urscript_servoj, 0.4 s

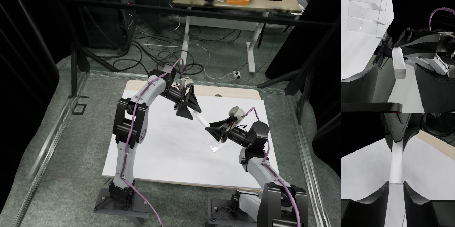R joints -3 66 21 39 -61 2, 287 -96 177, 53 85 -5, 84 -53 -13, 25. L joints -16 121 105 -64 68 -11, 336 -33 194, -20 -91 -37, -6 -36 93, 64. Camera -156 45 911, 56 3 -83, 8 -100 2
servoj([-0.0509, 1.1533, 0.3718, 0.6797, -1.0697, 0.0391]) # right
rq_move(183) # right
servoj([-0.2803, 2.1150, 1.8260, -1.1185, 1.1874, -0.1901]) # left
rq_move(67) # left

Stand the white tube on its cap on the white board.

rq_move(224) # right
servoj([-0.2932, 2.0878, 1.8003, -1.0886, 1.1760, -0.2202]) # left
rq_move(214) # left
